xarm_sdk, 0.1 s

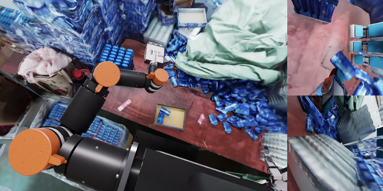R 279 -477 146, 79 1 -61, -32 86 -40, 141, tips -101 -34 149, -164 -200 127, -134 -219 125, -105 -237 123. L 620 241 56, -7 16 -98, 77 64 5, 20, tips -100 66 135, -96 110 132, -61 111 120, -33 121 110. Camera 85 158 939, 31 10 -95, 30 -95 0
right.set_servo_cartesian([279.0, -476.5, 145.6, -146.6, 43.2, -135.3])
right.set_gripper_position(847)
right.move_thumb(-101.4, -33.6, 149.5)
right.move_index(-163.8, -200.2, 126.9)
right.move_middle(-134.5, -218.5, 124.7)
right.move_ring(-105.4, -236.9, 122.8)
left.set_servo_cartesian([619.8, 241.3, 55.6, 177.1, -9.9, 130.5])
left.set_gripper_position(119)
left.move_thumb(-100.1, 65.8, 135.5)
left.move_index(-95.9, 110.1, 132.4)
left.move_middle(-61.1, 110.7, 119.8)
left.move_ring(-33.1, 121.3, 109.8)

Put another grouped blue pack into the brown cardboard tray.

right.move_thumb(-101.6, -33.6, 149.5)
right.move_middle(-134.5, -218.6, 124.7)
left.set_servo_cartesian([620.5, 241.3, 57.9, 177.1, -9.8, 130.5])
left.set_gripper_position(111)
left.move_thumb(-100.4, 65.7, 135.6)
left.move_index(-96.2, 110.6, 132.7)
left.move_middle(-60.9, 110.3, 119.5)
left.move_ring(-32.8, 120.7, 109.2)
